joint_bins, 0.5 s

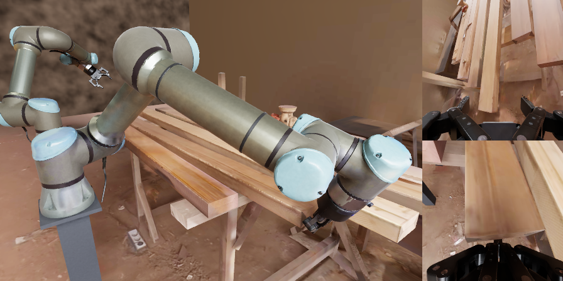R joints 26 -41 64 -93 -69 26, 510 -814 22, 19 46 -87, 98 -9 17, 1. L joints 149 -53 70 -107 -139 -26, 425 890 209, 64 -40 -66, -75 -11 -66, 88. Camera -16 -1124 463, 52 78 -34, 83 -56 0

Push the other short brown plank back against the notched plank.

129 119 145 120 128 129 0 128 128 128 128 128 128 255
